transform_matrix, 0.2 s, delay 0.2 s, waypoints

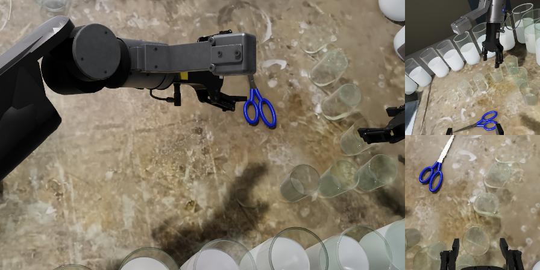R 411 -519 105, 39 18 -90, 43 -90 0, 64. L 475 -249 202, 15 -85 -50, -92 6 -38, 70. Camera 142 2 864, 33 -25 -91, -17 -96 21
right matrix: 0.812 0.435 0.389 0.411 0.394 -0.901 0.184 -0.519 0.430 0.003 -0.903 0.105; gripper: 0.064
left matrix: -0.359 -0.921 0.150 0.475 -0.517 0.063 -0.854 -0.249 0.777 -0.384 -0.499 0.202; gripper: 0.070

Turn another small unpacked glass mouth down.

right matrix: 0.815 0.437 0.380 0.408 0.398 -0.900 0.181 -0.521 0.421 0.004 -0.907 0.102
left matrix: -0.355 -0.922 0.155 0.474 -0.522 0.057 -0.851 -0.250 0.776 -0.383 -0.501 0.202
